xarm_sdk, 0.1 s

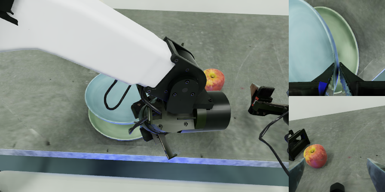R 237 -271 128, 96 13 -25, 8 -98 -20, 88. L 180 9 75, 58 22 -79, -66 -44 -61, 5. Camera -150 2 474, 71 2 -70, 5 -100 2
right.set_servo_cartesian([237.4, -270.6, 128.1, -141.6, -71.7, -32.3])
right.set_gripper_position(850)
left.set_servo_cartesian([180.4, 9.1, 74.5, -142.5, -6.5, -61.0])
left.set_gripper_position(51)

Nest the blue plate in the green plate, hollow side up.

right.set_servo_cartesian([237.4, -270.6, 127.9, -141.7, -71.6, -32.3])
left.set_servo_cartesian([178.4, 11.0, 65.5, -140.4, -3.7, -61.8])
left.set_gripper_position(0)
